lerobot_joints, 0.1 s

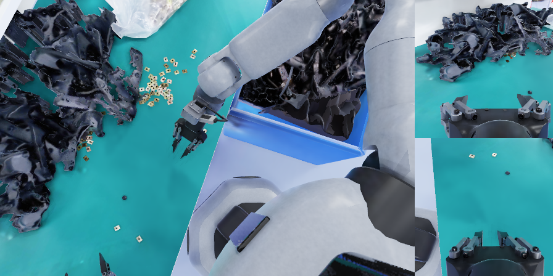R joints 30 44 -101 108 48 -8 -26, 339 -31 35, -4 62 -79, 98 16 7, 27. L joints 121 -71 -70 -136 -27 30 28, 294 324 133, 77 -23 -59, -27 -96 2, 90. Camera 182 10 906, 14 -15 -98, -72 -69 0
{"right_j1.pos": 30.4, "right_j2.pos": 43.6, "right_j3.pos": -100.7, "right_j4.pos": 108.0, "right_j5.pos": 47.7, "right_j6.pos": -7.5, "right_j7.pos": -26.4, "right_grip.pos": 31, "left_j1.pos": 121.4, "left_j2.pos": -70.5, "left_j3.pos": -70.4, "left_j4.pos": -136.3, "left_j5.pos": -26.7, "left_j6.pos": 30.0, "left_j7.pos": 28.3, "left_grip.pos": 100}

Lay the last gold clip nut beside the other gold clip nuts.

{"right_j1.pos": 36.9, "right_j2.pos": 38.7, "right_j3.pos": -106.6, "right_j4.pos": 104.8, "right_j5.pos": 42.9, "right_j6.pos": -3.3, "right_j7.pos": -36.2, "right_grip.pos": 31, "left_j1.pos": 121.4, "left_j2.pos": -70.5, "left_j3.pos": -70.4, "left_j4.pos": -136.3, "left_j5.pos": -26.7, "left_j6.pos": 30.0, "left_j7.pos": 28.3, "left_grip.pos": 100}
